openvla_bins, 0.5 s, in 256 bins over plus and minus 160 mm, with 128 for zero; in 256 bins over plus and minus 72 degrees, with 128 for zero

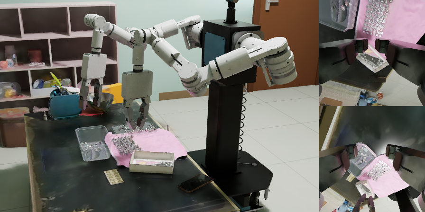R -377 -2 2023, -16 96 23, 51 -12 85, 101. L -115 104 1860, -5 95 30, 81 -14 58, 32. Camera 887, 0 -94 -34

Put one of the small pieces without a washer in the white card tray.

128 128 128 128 128 128 255 97 161 122 116 192 164 93
